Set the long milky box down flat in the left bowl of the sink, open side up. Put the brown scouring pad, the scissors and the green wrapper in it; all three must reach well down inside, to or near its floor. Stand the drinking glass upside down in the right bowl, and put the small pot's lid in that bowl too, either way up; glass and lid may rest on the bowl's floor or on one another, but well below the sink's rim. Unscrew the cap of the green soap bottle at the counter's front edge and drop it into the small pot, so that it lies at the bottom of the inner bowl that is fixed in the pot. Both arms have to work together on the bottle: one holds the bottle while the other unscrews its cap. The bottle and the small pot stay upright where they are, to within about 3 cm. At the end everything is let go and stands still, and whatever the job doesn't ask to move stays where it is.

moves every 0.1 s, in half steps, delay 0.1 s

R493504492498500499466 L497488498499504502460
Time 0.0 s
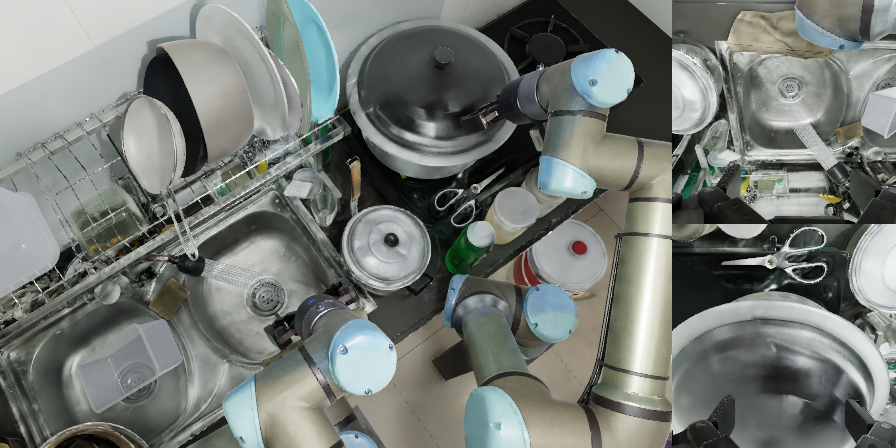C569 R563713391473588540417500444087 L480717300472588539417498444088

R488510484495500497466 L495476497498508503460
R488510484495500497467 L495476497498508503460
R487510486495500497483 L496478500498506503473
R486510485495500497500 L494476499500508504489
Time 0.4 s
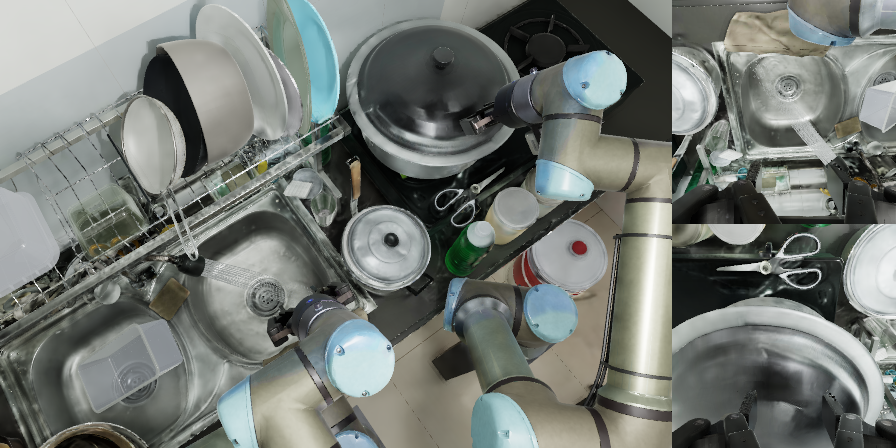C569 R561715389475589538417500444055 L479714299472587539415496447052

R487510486 L494478499501506503500
R490512485495500497500 L495478497501508503500
R487514483493500496500 L492474498498508503500
R488510484495500497500 L494476499498508503500
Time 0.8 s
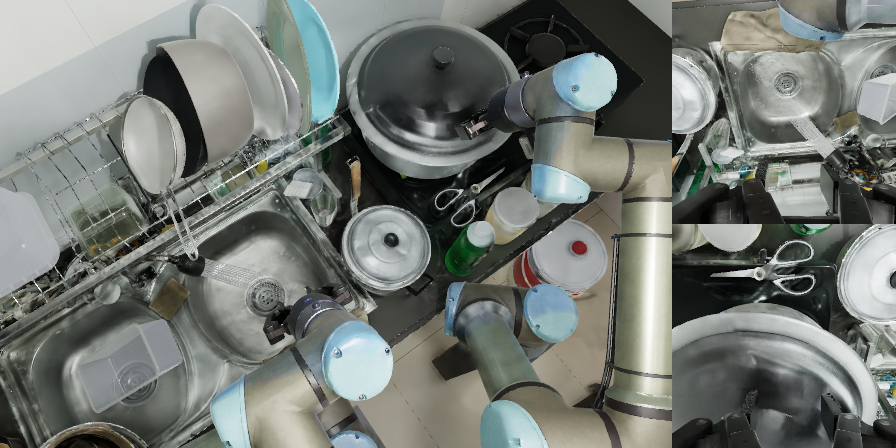C569 R559716386476590535417500444054 L478710299472587540413495451045

R487510486495500497500 L494478499498506503500
R488510484496500495500 L493476496498506503500
R488510484496500495500 L495478497498506503500
R490510485495500497500 L495478497500508504500
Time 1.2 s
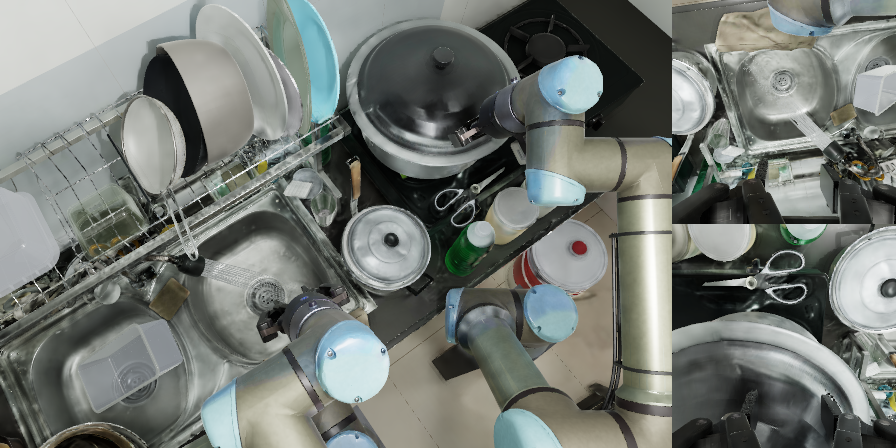C569 R556718383479592533417501444054 L477705298472587540411492455045

R487510486495500497500 L492476498500508504500
R487510486495500497500 L494476499501508503500
R487510486495500497500 L492476498498508503500
R488510484495500497500 L493474496498510503500
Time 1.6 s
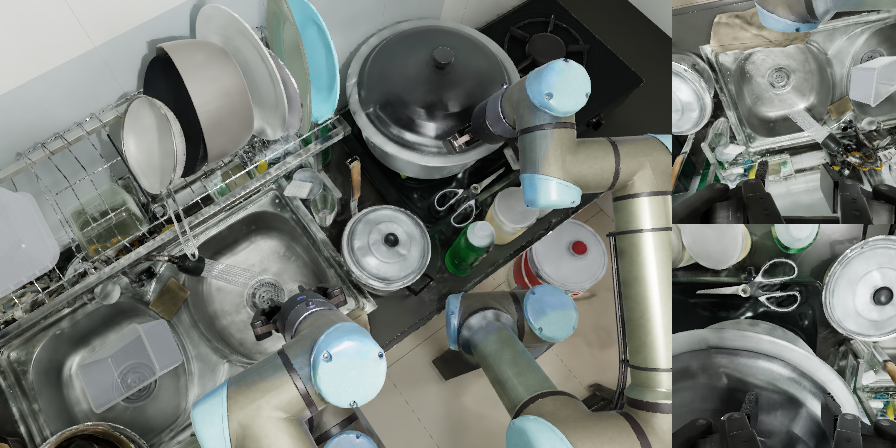C569 R554720381480593530417501444054 L476701298472586541409490459045

R487510486 L491476495498508503500
R487508486495500497500 L491478495498506503500
R487510483493500496500 L492474498500508504500
R490510485495500497500 L492476498500508504500
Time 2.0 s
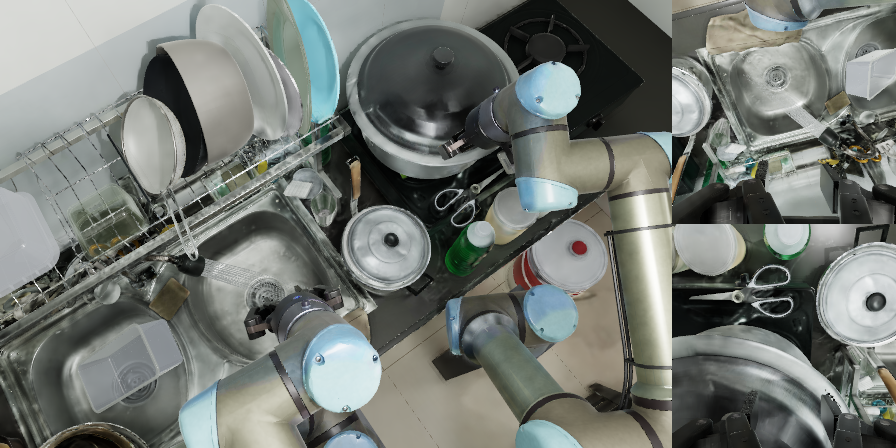C569 R552722378482595527417500444054 L474697297472586542408487464045

R489508487498500496500 L493478496500508504500
R487510486495500497500 L490476494498508503500
R487510486495498497500 L495478497498508503500
R488510484495500497500 L492478498498508503500
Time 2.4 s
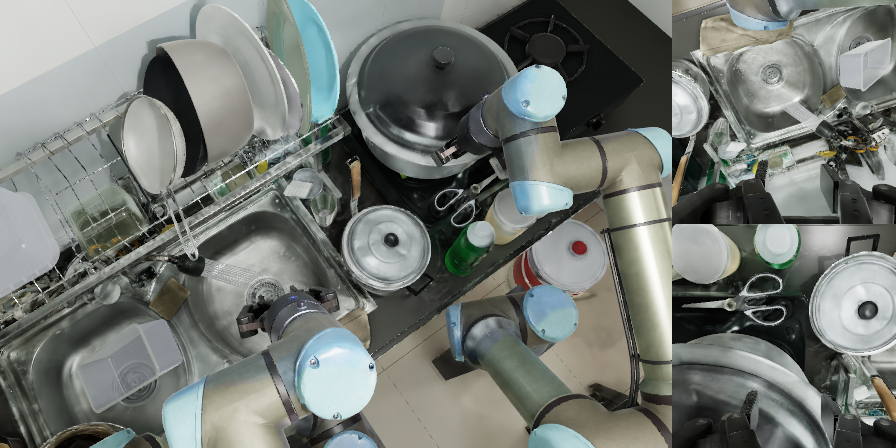C569 R550724375484596524417500444054 L473693296472586543406484469045

R487508483496500495500 L491476495498508503500
R488510484495500497500 L491478495498508503500
R489510487495500497500 L493478496500508504500
R486510485495500497500 L490476497500508504500
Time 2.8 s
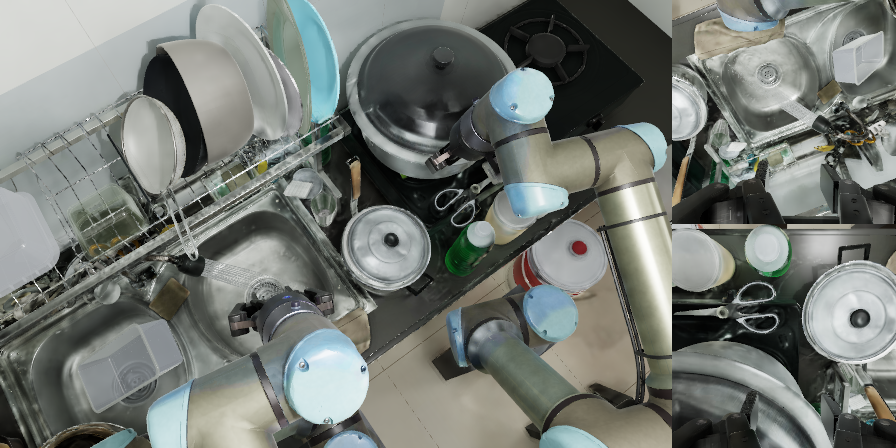C569 R548725372486597521418500443054 L471689295472586543405482474045

R487508486496500495500 L492480498500508504500
R487508486495500497500 L491480495500508504500
R487508483495500497500 L491478495499510506500
R487508486 L491478495500508504500
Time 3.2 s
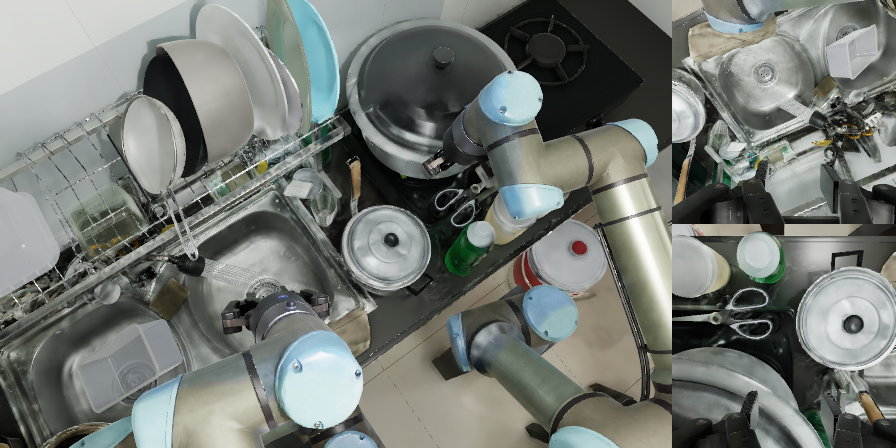C569 R545727369488598518418500443054 L469685295472586543404480479045

R489508487496500495500 L491480495500508504500
R487508486496500495500 L490476494500508504500
R487508486 L490478494500508504500
R489508487497500498500 L490478494501508505500
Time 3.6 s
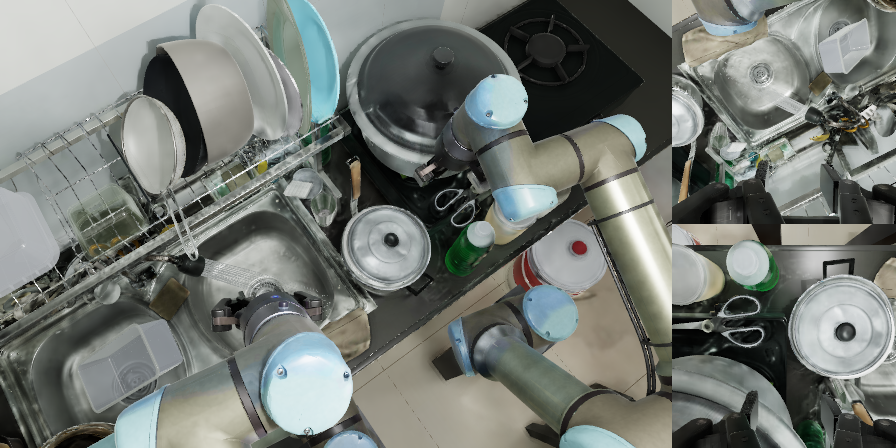C569 R543729366491599515418501443054 L467681294472586544404476485045

R488510484495500497500 L489478496501508505500
R488510484495500497500 L490478494501508505500
R488508484495500497500 L490480494501508505500
R486508485495500497500 L487476495500510507500
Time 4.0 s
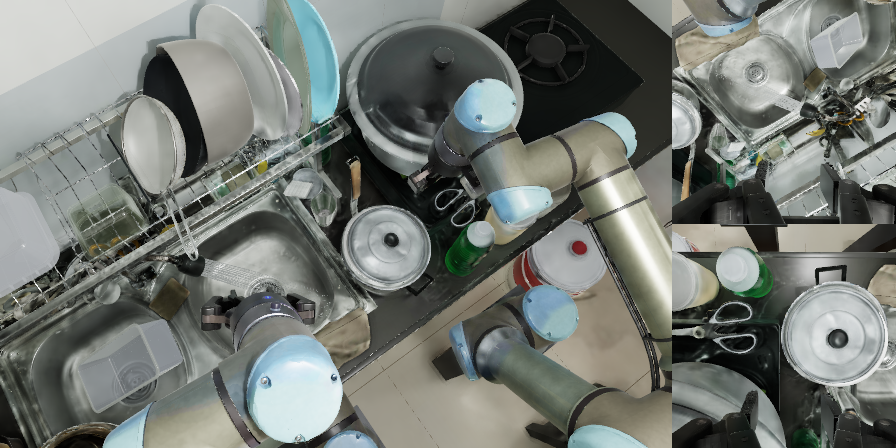C569 R541731363492599512418500443054 L465677293473585545404474490045

R489508487495500497500 L489480496501508505500
R487508486495500497500 L489480496499508506500
R488510484495500497500 L487478495499508506500
R487508486 L489480496500508504500
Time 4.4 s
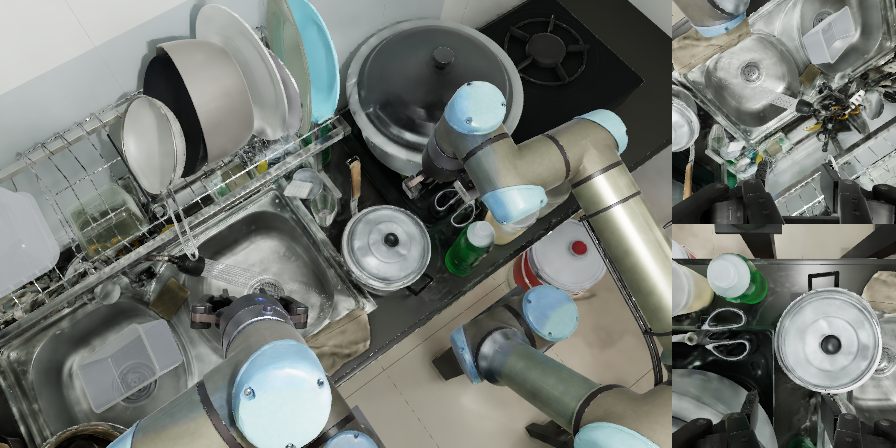C569 R539732361494599509418500443054 L463674292472585545404471495045

R489510487498500496500 L489482496500508504500
R486512485496500495500 L486480496500510504500
R487510486 L486482496500508504500
R488510489495498497500 L488482497500508504500
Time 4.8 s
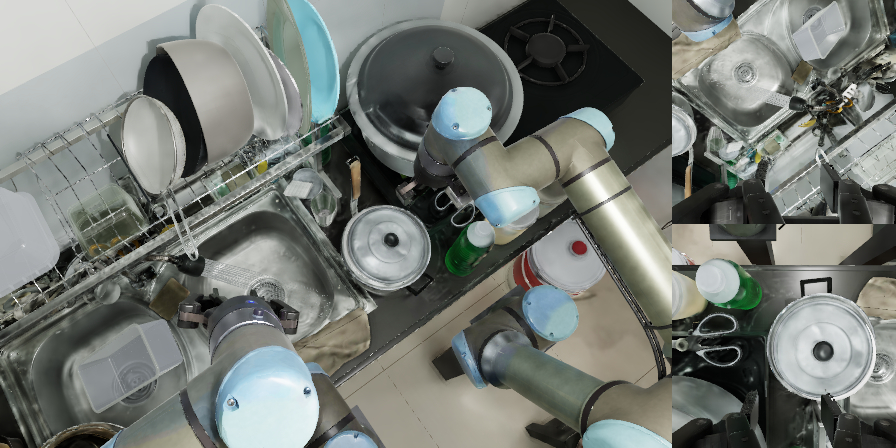C569 R536734358496600506418500443054 L461670291472584547405468501045

R487510486 L486480496497508505500
R488510489497500498500 L486480496497510505500
R487510486497500498500 L488480497499510506500
R486514488 L484480495499510506500
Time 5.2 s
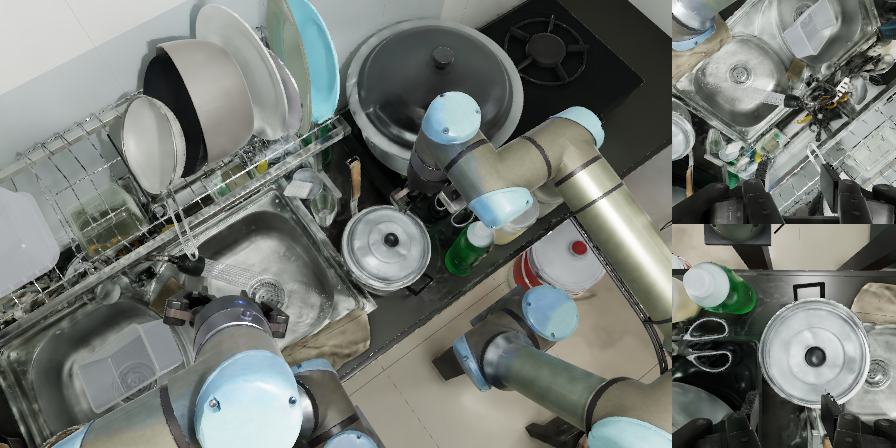C569 R534737355498600503418500443054 L458667291472584547407465507045

R488510489497500498500 L486482496500508504500
R488512489 L488482497498510503500
R487516486497500498500 L484482495499510506500
R486512488 L484482495499508506500
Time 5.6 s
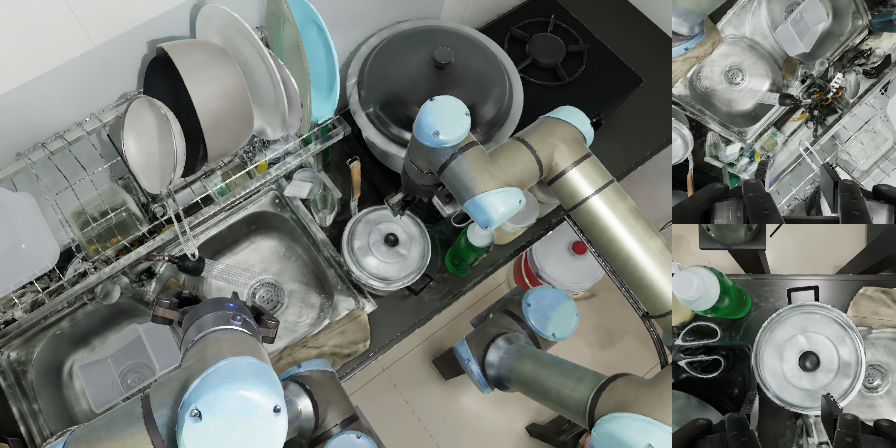C569 R532738353499600502418500443054 L455664290473583548408463512045

R487514490497500498500 L486484496499508506500
R487516490 L482480494497510505500
R487514490 L484482495497510505500
R489516491 L486482496499510506500
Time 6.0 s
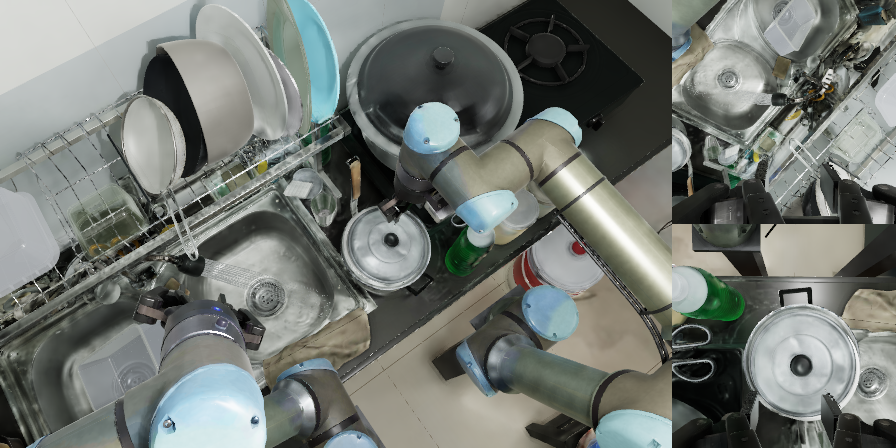C569 R530741351500600500418500443054 L452660289473583549410460518045

R487518490 L485484494499512506500
R489518491 L485484494500510504500
R487516490 L482484494497510505500
R486520492 L481482496498510508500
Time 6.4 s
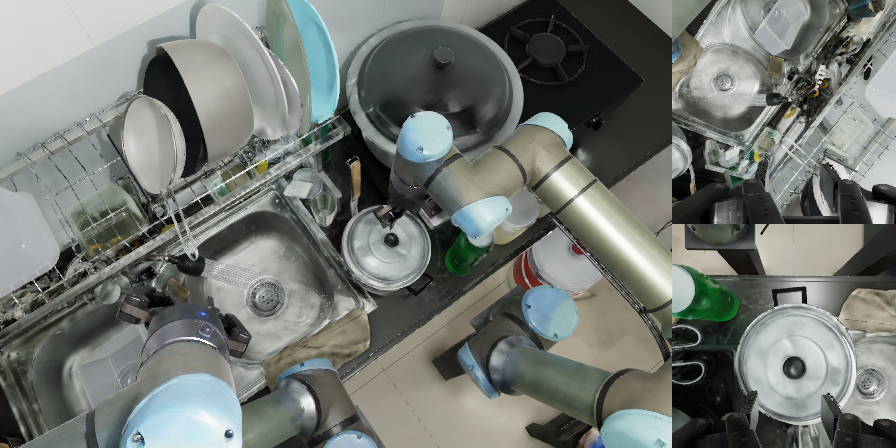C569 R528744349499600500418500443054 L449657287473582550413457524045

R488516493 L486484496499510506500
R488516493 L484486495499510506500
R487518490 L481484493499510506500
R489518491 L482486494499510506500
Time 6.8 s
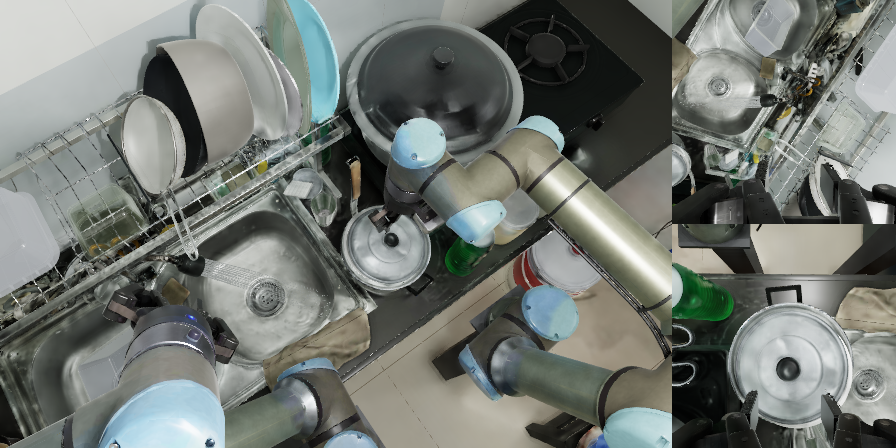C569 R525747348499600500418500443054 L446655287473582550417454530045

R495510497 L484486495499510506500
L481484493496512507500
L482486494497510505500
L484488495499510506500
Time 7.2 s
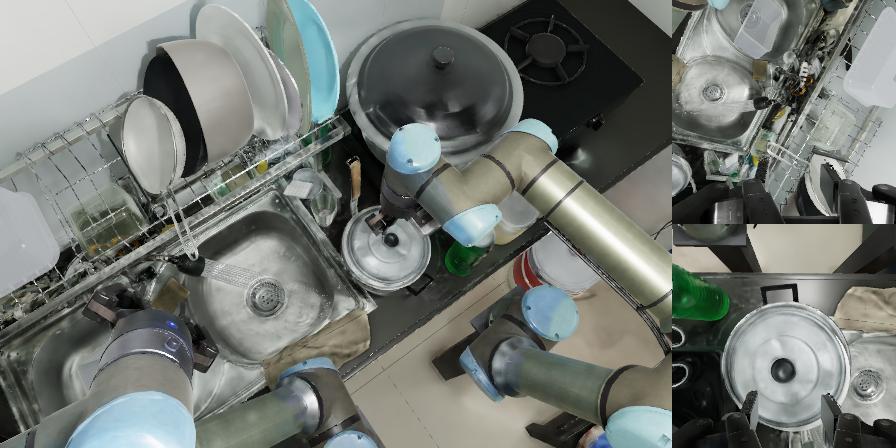C569 R524748347499600500418500443054 L443652285473582551421451536045

L480488495499512506500
L480488495499510506500
L482488494498512508500
L481488493498512508500
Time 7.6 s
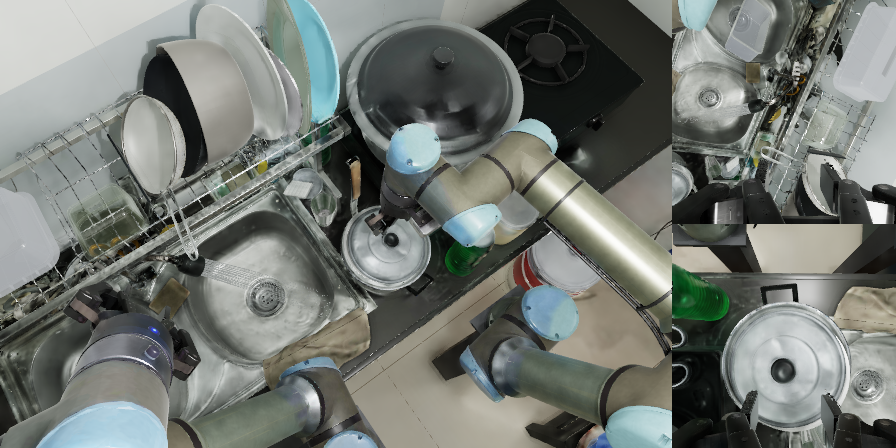C569 R524748347500600500418500443054 L439650284473581552425449542045

L481488493499510506500
L480490495499510506500
L478490494497514510500
L480490495498512508500
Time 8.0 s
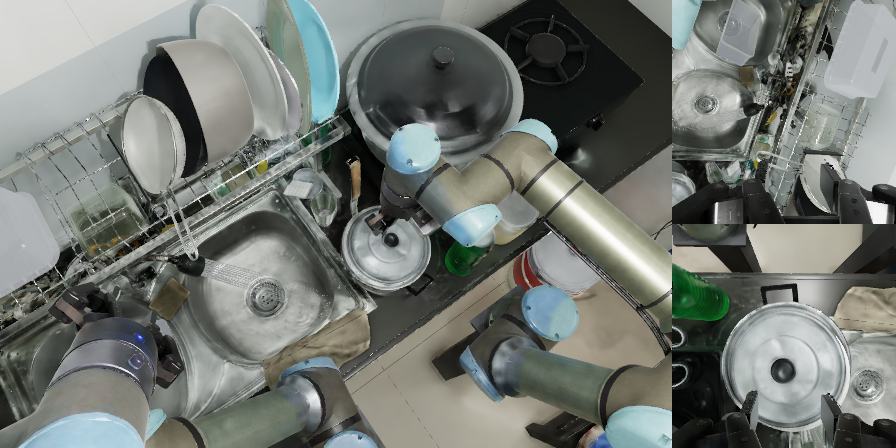C569 R524748347500600500418500443054 L435648283474581553431446548045

L481490496498512508500
L477490496498512508500
L481492496498512508500
L481494496498512508500
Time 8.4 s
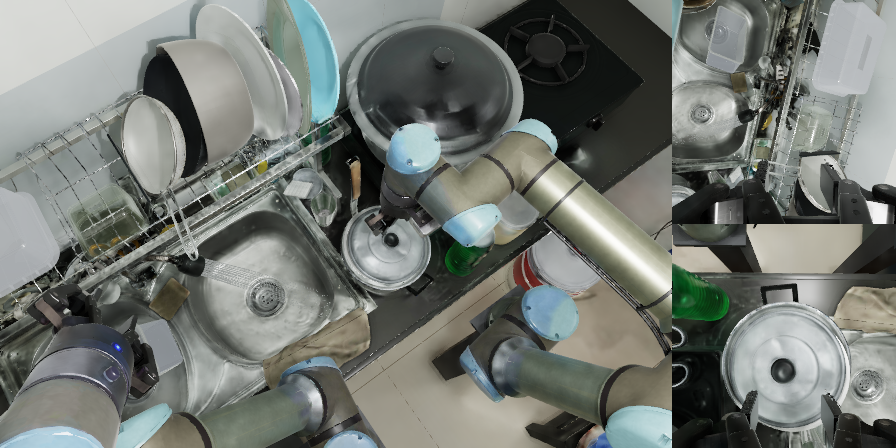C569 R524748347500600500418500443054 L431646282474580554438443554045

L478494494498514508500
L478494494499512506500
L480494498498512508500
L477496496498514511500
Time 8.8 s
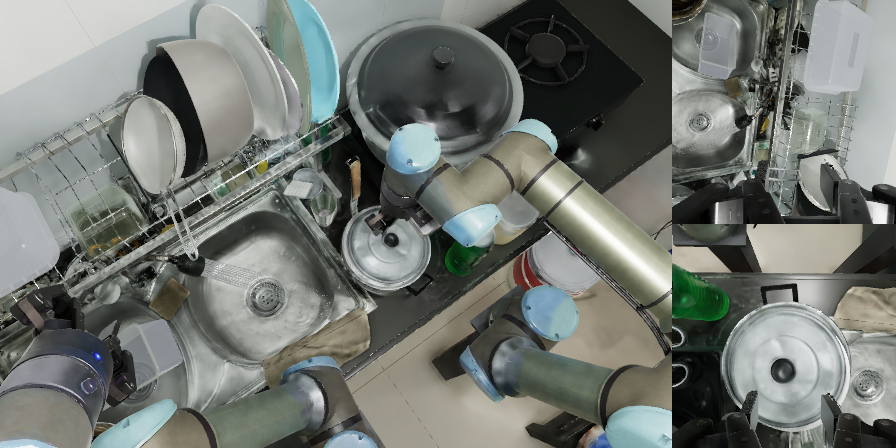C569 R524748347500600500418500443054 L428646281474580555445442559045

L480496495498512508500
L480498495498512508500
L473498494498514508500
L479498497498514508500
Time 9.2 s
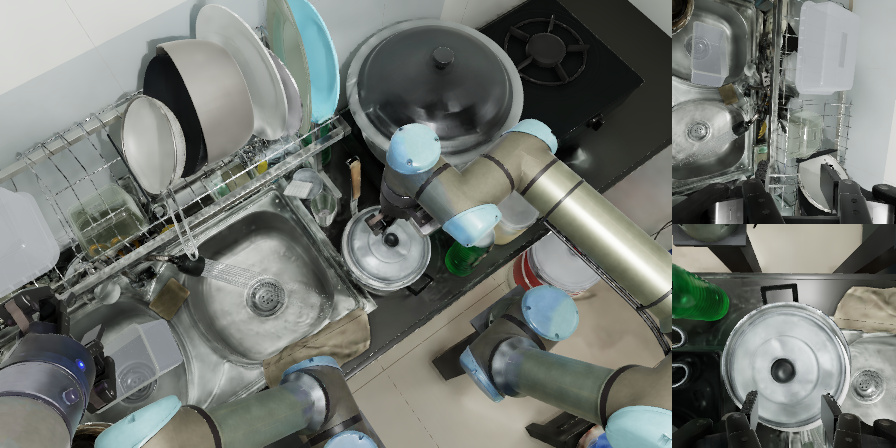C569 R524748347500600500418500443054 L423645280475579556452440564045

L480498498499514509500
L477500496498514511500
L479500497498512511500
L488500497498506503500
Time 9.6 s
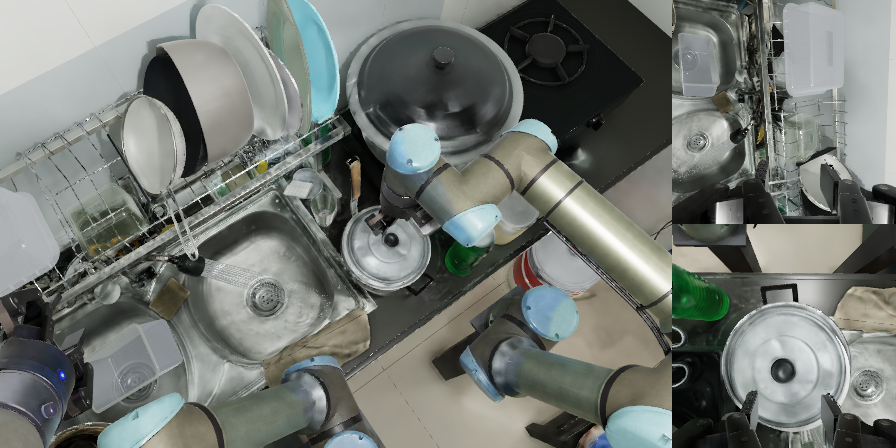C569 R524748347500600500418500443054 L419645279475578557462438569045

L497500501499504502500
L498490499505502491500
L498480499509502484500
L498476499508500482500
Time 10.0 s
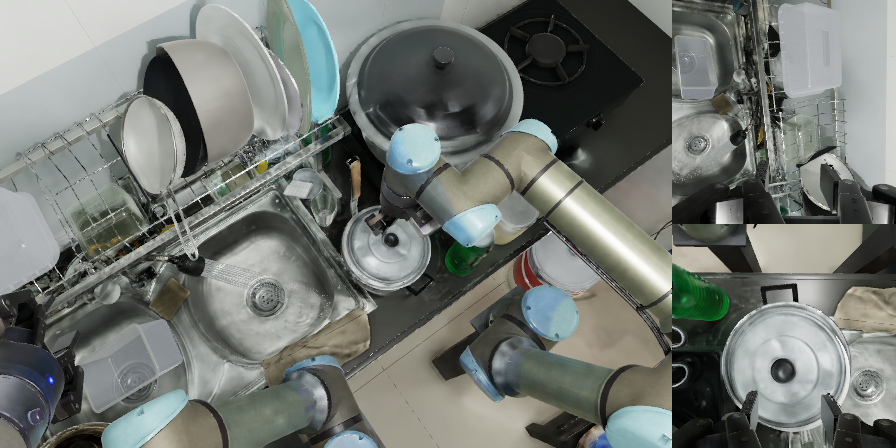C569 R524748347500600500418500443054 L418644279478578559463438569045

L494486499510500478500
L487492495512500472500
L485496494511500474500
L489502496510500476500
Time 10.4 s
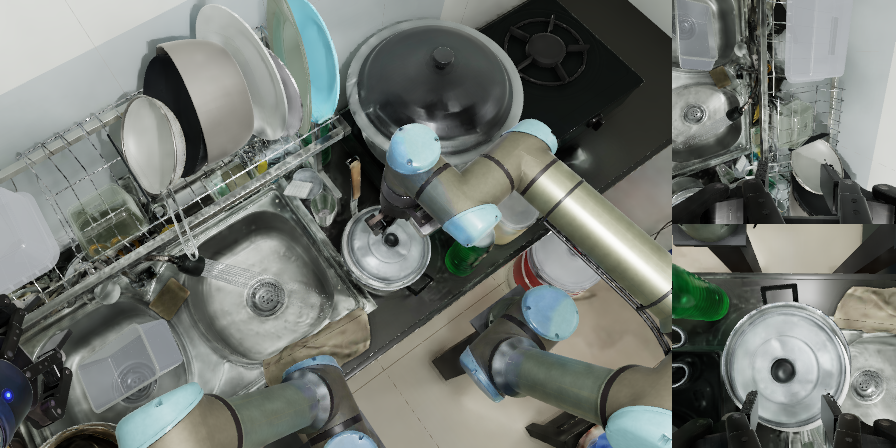C569 R524748347500600500418500443054 L417642278490575565454439564045

L490506497511500474500
L490508497511500474500
L500510500507500483500
L502510501502500492500
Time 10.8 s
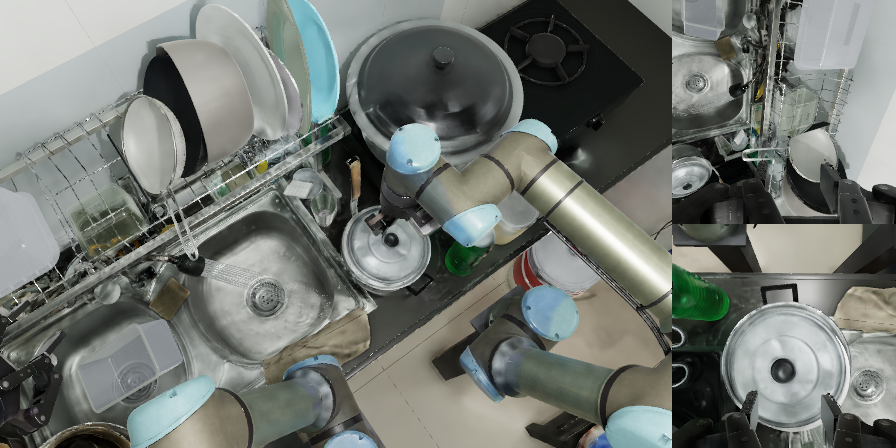C569 R524748347500600500418500443054 L414643277502572570444443560045

L506510501503500495500
L505510503502500497500
L505508503502500497500
L503508502502500497500
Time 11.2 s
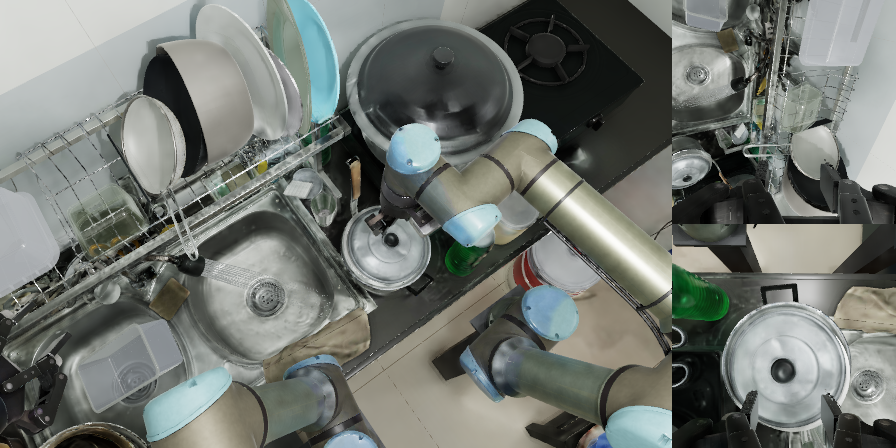C569 R524748347500600500418500443054 L415645278504571571442444559045

L505506503502500497500
L503506502502500497500
L502506501
L502506501502500497500
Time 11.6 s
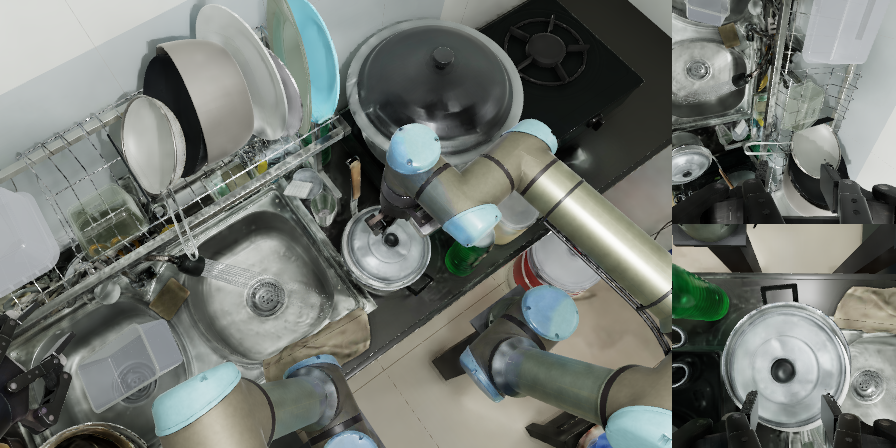C569 R524748347500600500418500443054 L416646278506570572441445558045

L503504502
L503504502502500497500
L502500501
L502498501
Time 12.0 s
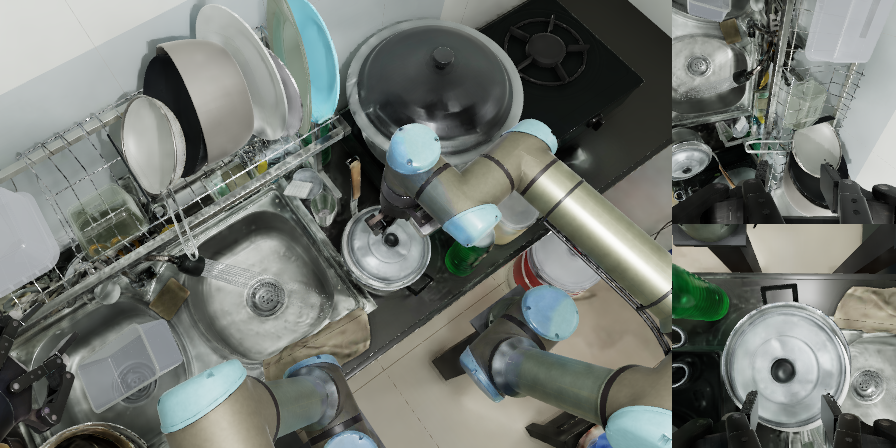C569 R524748347500600500418500443054 L416647278507569572440445558045

L500494500
L498494499
L498494499
L500494500
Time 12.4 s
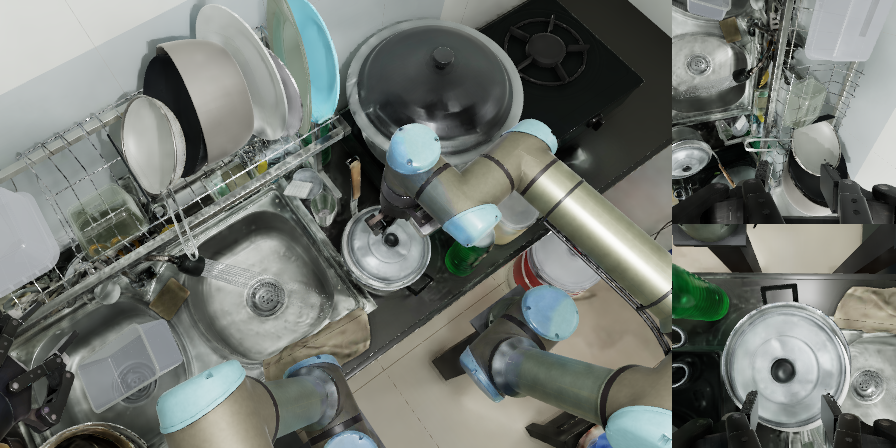C569 R524748347500600500418500443054 L416646278507569572440445558045

L500494500
hold
hold
hold
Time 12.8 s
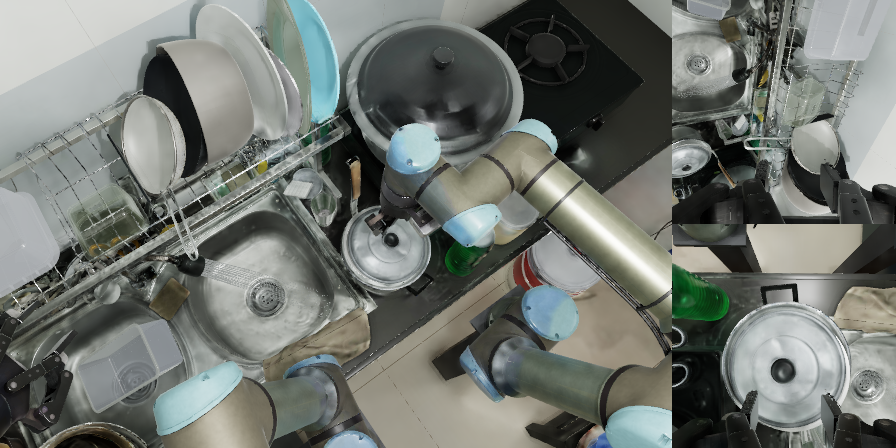C569 R524748347500600500418500443054 L417645278507569572440445558045

hold
R503510499501500503500 L487498506509492505500
R504520500501500505500 L477496512518482508500
R504518500501500505500 L480496511517482507500
R503518502502500508500 L481494512518484508500
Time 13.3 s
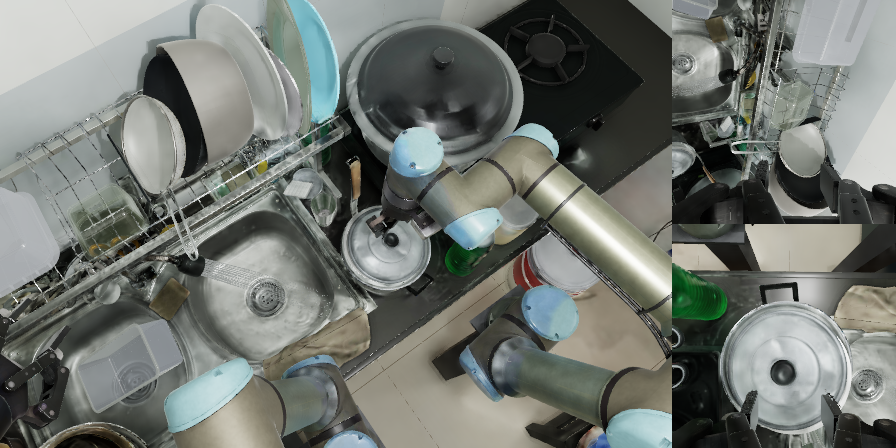C569 R525751347498600501418499443054 L414645280500564577438440550045

R503520502502500508500 L476494514522482510500
R504518500502500508500 L479494513520484509500
R504518500503500506500 L480494514520484509500
R504520500502500508500 L478494515523484511500
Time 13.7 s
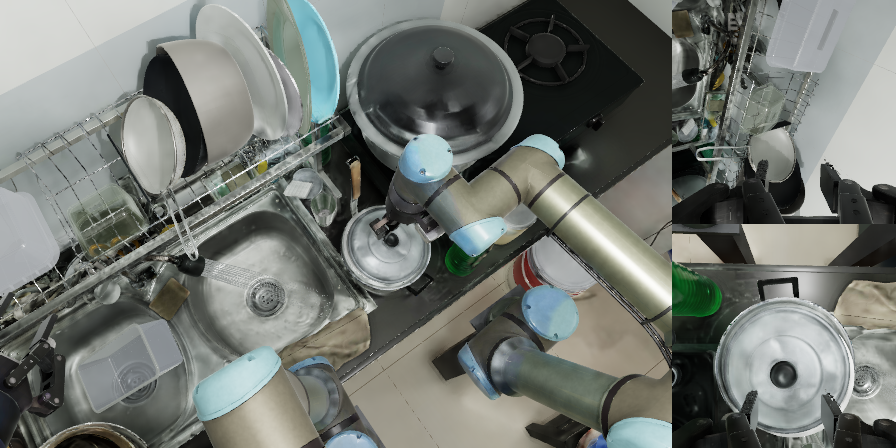C569 R526754347493600502418495442054 L409644282488553584437431534045

R503518502502500508500 L481496512522484510500
R503518502500498507500 L480494511521486512500
R503520502502498508500 L477494512525484512500
R503518502501500505500 L479494513523486511500
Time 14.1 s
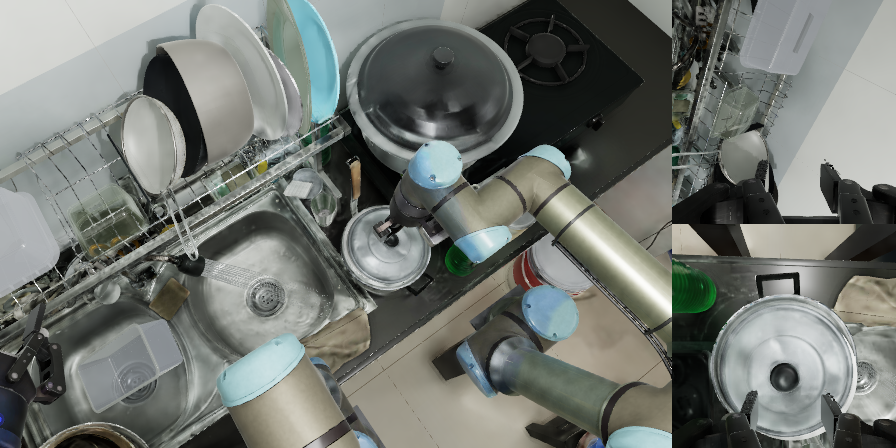C569 R526758348489599503419492442054 L405643284477540589439423519045

R502516501503500506500 L481494512523486511500
R502518501501500505500 L478494515524486514500
R502516501 L481494512522488513500
R502514501501500505500 L480494511522488510500
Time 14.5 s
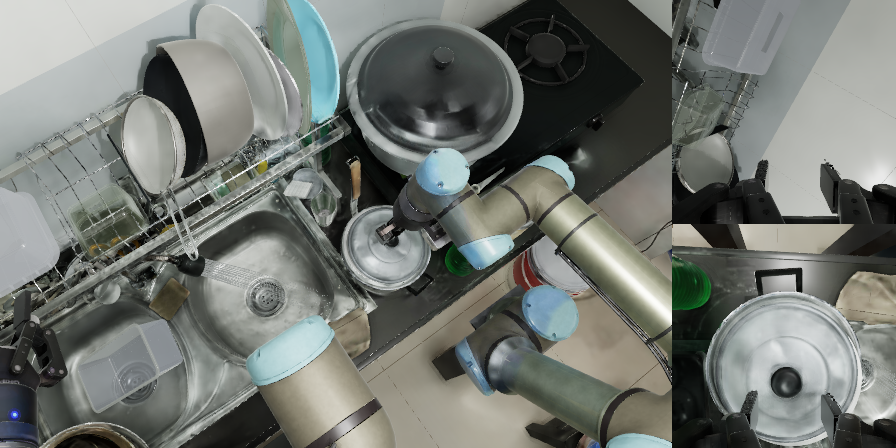C569 R527762348485599504420490441054 L401642286466523591444417500045

R502516501 L479492513524488510500
R502516501 L480494514522488510500
R499514502501500503500 L480494514516486509500
R499516502 L478494515514482508500
